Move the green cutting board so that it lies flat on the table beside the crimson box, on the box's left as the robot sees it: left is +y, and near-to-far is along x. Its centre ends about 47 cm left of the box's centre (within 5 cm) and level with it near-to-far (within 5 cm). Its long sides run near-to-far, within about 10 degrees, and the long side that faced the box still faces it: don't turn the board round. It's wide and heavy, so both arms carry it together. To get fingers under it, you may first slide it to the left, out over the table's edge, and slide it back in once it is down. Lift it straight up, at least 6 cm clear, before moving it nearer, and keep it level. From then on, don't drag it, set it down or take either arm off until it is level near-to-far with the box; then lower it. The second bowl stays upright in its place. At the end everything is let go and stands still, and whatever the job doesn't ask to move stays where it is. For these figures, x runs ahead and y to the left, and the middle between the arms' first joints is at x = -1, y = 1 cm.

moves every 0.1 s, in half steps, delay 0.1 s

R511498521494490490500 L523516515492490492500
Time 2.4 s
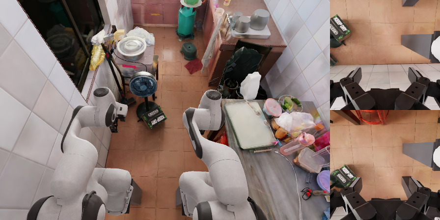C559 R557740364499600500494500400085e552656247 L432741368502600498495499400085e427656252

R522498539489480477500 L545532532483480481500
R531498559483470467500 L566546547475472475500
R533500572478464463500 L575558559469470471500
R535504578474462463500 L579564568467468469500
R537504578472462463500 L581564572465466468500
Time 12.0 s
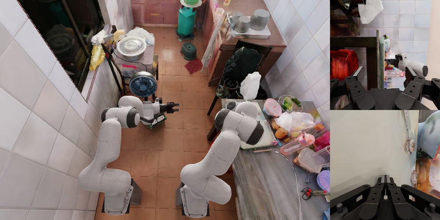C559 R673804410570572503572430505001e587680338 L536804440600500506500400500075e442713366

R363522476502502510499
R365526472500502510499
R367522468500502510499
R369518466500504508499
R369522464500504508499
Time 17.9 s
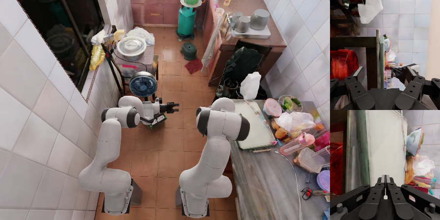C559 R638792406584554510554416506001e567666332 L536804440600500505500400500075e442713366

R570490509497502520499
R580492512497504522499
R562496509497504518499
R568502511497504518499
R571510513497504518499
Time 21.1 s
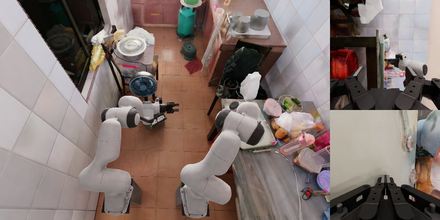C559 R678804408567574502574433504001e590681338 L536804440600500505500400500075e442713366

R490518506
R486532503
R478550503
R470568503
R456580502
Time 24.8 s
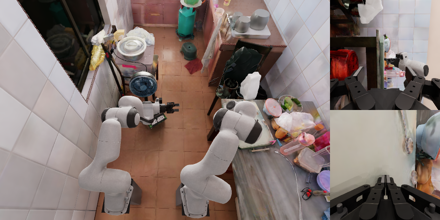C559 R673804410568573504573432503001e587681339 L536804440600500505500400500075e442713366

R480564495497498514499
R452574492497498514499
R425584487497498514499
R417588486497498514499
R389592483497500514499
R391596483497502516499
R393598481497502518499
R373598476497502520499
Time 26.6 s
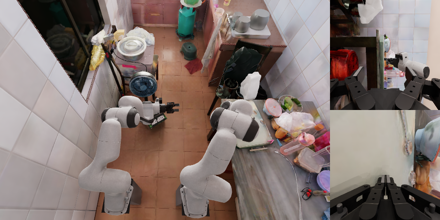C559 R669804412572569505569428503001e584680341 L536804440600500505500400500075e442713366

R401622468495502526499
R401622468495502526499
R401622468495502526499
R500500500500500500499
hold
R498500500
hold
R498504500500500504499
R496516498498500508499
R494524498497502512499
R492532498497502516499
R488538495495500518499
R486540495495500518499
R484542495497500516499
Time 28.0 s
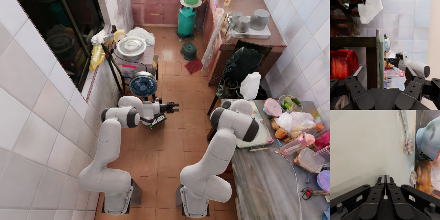C559 R669804412570571504571430503001e584680340 L536804440600500505500400500075e442713366

R482542495497500514499
R478542495497500514499
R472544493497500514499
R450550490497498514499
R429556487497498514499
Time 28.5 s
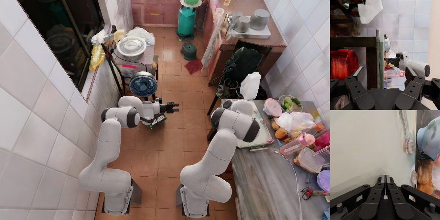C559 R669804412569572504572430503001e584680340 L536804440600500505500400500075e442713366

R411560484497498512499
R395564483497500514499
R379564481497500514499
R365566478497502516499e466490506
R369568476497502516499
R379572473497502516499e474496509
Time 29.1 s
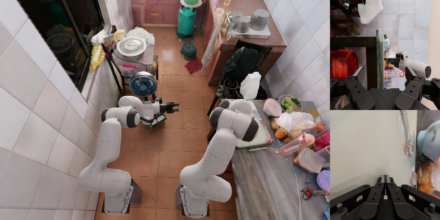C559 R666804413570571505571429504001e582679341 L536804440600500505500400500075e442713366

R365574470497502516499
R377574469497502516499e474496507
R368578462497504518499
R380576461495504518499e478496507
R386578459495504518499
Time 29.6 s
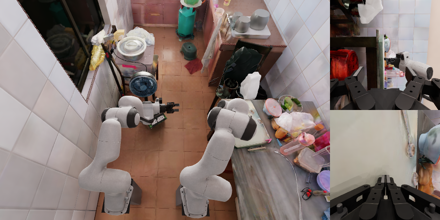C559 R660804414571570506570428504001e580678341 L536804440600500505500400500075e442713366

R380574457495504520499
R374576454495504520499e476492503
R378576453495506520499
R386570453495504520499
R374578450495506520499e478494503
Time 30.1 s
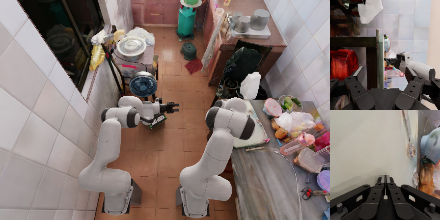C559 R655804415571570507570429504001e578677341 L536804440600500505500400500075e442713366

R376580451495506520499
R390578451493506518499
R394586449493506518499e488504509
R398590447493506518499
R388590447493506520499
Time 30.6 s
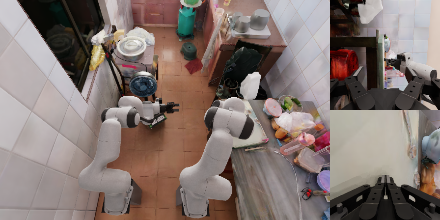C559 R651804415572569507569428504001e576676341 L536804440600500505500400500075e442713366

R396590447495504520499
R398592447495504522499e491508512
R400594448495506520499
R404592448493506522499
R406598448493506522499e495514516
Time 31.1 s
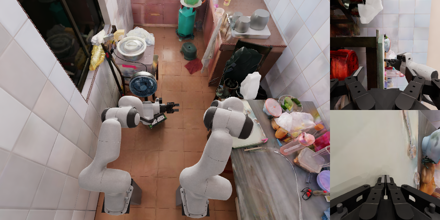C559 R650804415572569507569428504001e575676341 L536804440600500505500400500075e442713366

R408600448493506522499
R408600448493506522499
R410600448493506522499
R410598448493506522499
R410596448493506522499
R398596447493506522499
R398594447493506522499
R398592447493506522499
R404594448493504522499
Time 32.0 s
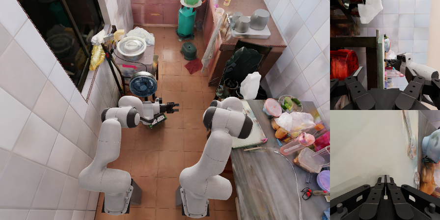C559 R648804415572569507569427504001e575676341 L536804440600500505500400500075e442713366

R404598448493506522499e495514514
R406600448493506522499
R408600448493506522499
R408598448495504522499
R410596448495504524499
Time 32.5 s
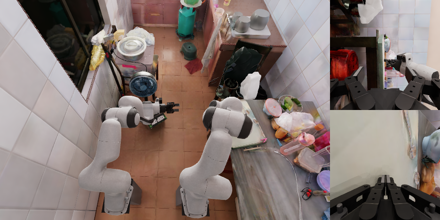C559 R648804415572569507569427503001e574676341 L536804440600500505500400500075e442713366

R396594447493504524499
R396594447493504524499
R398592447493504524499
R400600448493506524499e493514514
R400600448493506524499
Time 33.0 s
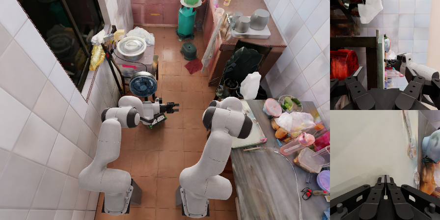C559 R647804415572569507569427504001e574676341 L536804440600500505500400500075e442713366

R404602448493506522499
R404604448493506524499e497518518
R406604448493506524499
R406602448493506524499
R408600448493506524499
R406598448493506524499
R406596448493506524499
R406594448493506524499
R426586451493506524499
R444582453493506524499
R454578456493506524499
R464574458493506524499
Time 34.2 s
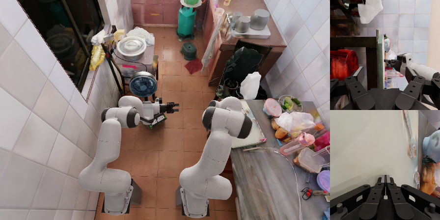C559 R646804415572569507569428503001e574675340 L536804440600500505500400500075e442713366

R472570461493504522499
R478568463493504520499
R484564463491504520499
R490562466491502518499
R494558466491502518499
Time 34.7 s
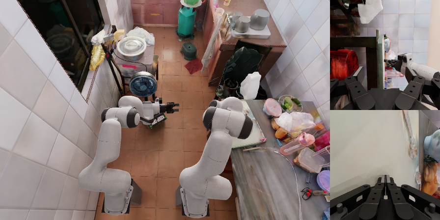C559 R646804415570571507571429502001e574675340 L536804440600500505500400500075e442713366

R499556468491502516499
R503554468491504516499
R503554468491504514499
R503554468491504512499
R503554468491504512499
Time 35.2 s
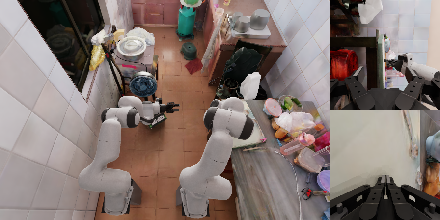C559 R646804415569572507572431502001e575675339 L536804440600500505500400500075e442713366

R503554468489502512499
R500500500500500500499
hold
R500498498
R498498498
R498496498
R498494496
R498492496
R498492496
R498492496
R498492496
R498492496
R498492496
R498492496
R498492496
R498492496
R498492496
R492470496
R486448495
R468430489501496486540
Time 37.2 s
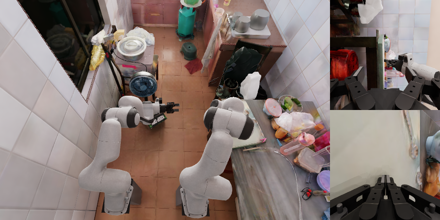C559 R646804416569572508572431502001e574674339 L536804440600500505500400500075e442713366

R451416480501492472540
R422418457500490460540
R399424437502492454540
R383440421502492456540
R378450413502494458540
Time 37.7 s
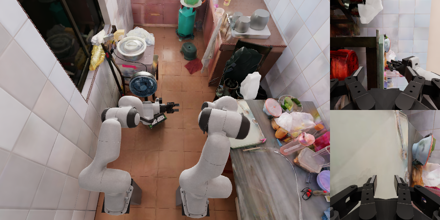C559 R633795413581557514557418506042e565669336 L536804440600500505500400500075e442713366

R380466411502494460532
R382478413504494462523
R401492426503494468514
R421500438503496472500
R454502458503498480500
